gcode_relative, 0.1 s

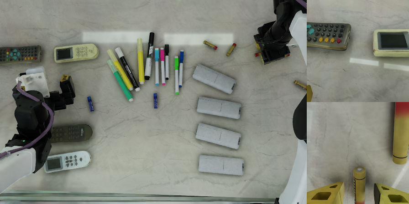R 464 -311 14, -1 0 -100, -96 -29 1, 28. L 370 306 50, 83 16 -53, 17 -98 -4, 93. Camera 151 -1 847, 20 1 -98, 0 -100 -1

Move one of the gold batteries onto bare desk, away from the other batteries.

T1 G91 G1 X-0.2 Y-0.2 Z-0.4 A0.0 B0.0 C0.0 S28.2
